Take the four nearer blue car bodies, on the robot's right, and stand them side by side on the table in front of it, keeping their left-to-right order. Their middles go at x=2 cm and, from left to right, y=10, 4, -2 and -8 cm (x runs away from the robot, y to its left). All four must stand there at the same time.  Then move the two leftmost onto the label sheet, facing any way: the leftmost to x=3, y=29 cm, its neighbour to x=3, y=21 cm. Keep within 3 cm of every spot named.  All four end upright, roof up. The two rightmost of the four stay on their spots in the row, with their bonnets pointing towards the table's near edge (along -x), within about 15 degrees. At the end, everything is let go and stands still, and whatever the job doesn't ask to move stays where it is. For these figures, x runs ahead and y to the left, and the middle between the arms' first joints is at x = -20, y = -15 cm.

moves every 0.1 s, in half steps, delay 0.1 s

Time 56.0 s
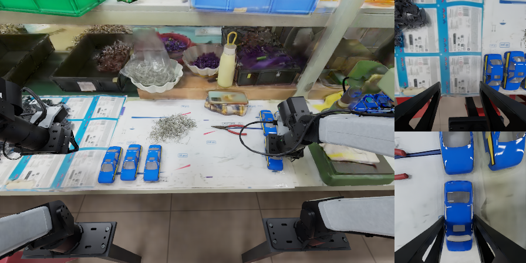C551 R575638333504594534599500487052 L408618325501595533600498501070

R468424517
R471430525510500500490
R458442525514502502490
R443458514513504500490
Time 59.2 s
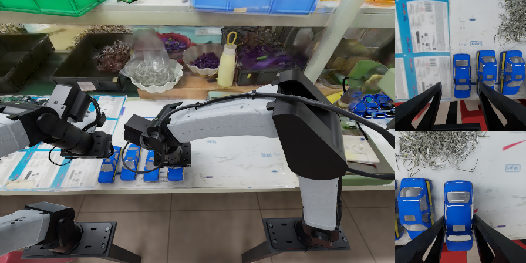C551 R490633323502594533600497502052 L433623325501594534600499500066

R485504514507500502490 L508524494
R491506512 L505522494
R493510511 L505522494
R493512511 L504524495
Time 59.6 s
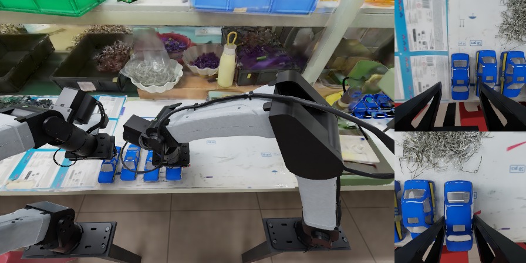C551 R489634324501594534600499502052 L434625325501594534600499502066

R496510511 L502524493
R499508508 L501520492
R501504507 L501514492
R501502507 L502512493
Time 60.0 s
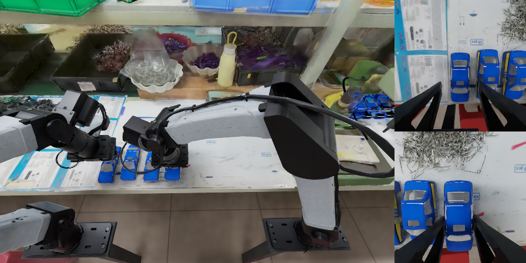C551 R488635324500594534600500502052 L434627325500594533600499502066

R502502506 L504510495
R501502507 L502508496
R502502506 L500504497
R501502504
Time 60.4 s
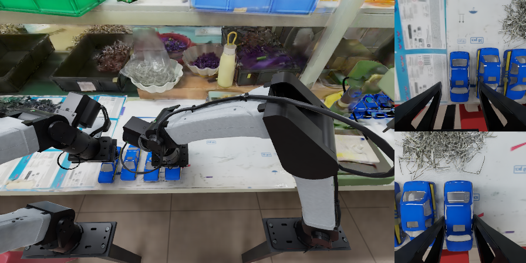C551 R488636325501594535600499502052 L435628325500595533600500502066

hold
hold
hold
hold
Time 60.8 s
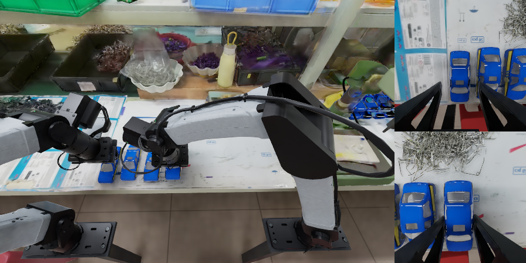C551 R488636325501593536600498501052 L435629324499595533600500502066

R502506499
R502510499
R503510498500500500514
R503506498499500498511
R503502498499500498508
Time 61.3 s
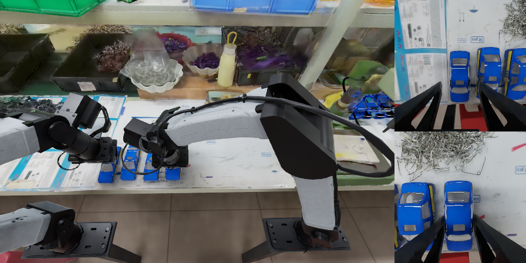C551 R488637325500593536600499501058 L435629324499595533600500502066

hold
hold
hold
R500488500 L500516500500502500495
R496474501 L500532497500504500495
